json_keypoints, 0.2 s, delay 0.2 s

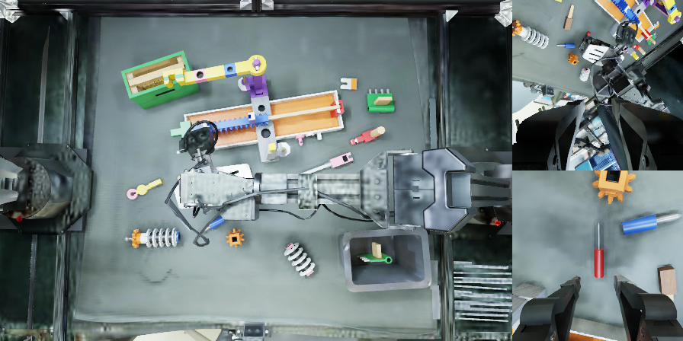R 1 60 40, 3 -13 -99, -30 95 -13, 38. L 2 302 333, 0 -69 -72, 74 -48 47, 27. Camera -5 -7 717, 7 1 -100, 1 -100 0
{"right": {"points": [-2.1, 75.3, 159.1, 9.6, 32.1, 43.9, -7.8, 87.3, 36.3]}, "left": {"points": [1.8, 385.4, 418.9, 19.4, 290.6, 343.7, -15.7, 313.5, 321.6]}}

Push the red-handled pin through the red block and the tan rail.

{"right": {"points": [-3.0, 74.8, 175.7, 8.8, 34.2, 59.6, -8.8, 90.0, 53.2]}, "left": {"points": [1.6, 381.5, 416.7, 19.4, 288.0, 339.8, -15.9, 311.7, 317.7]}}
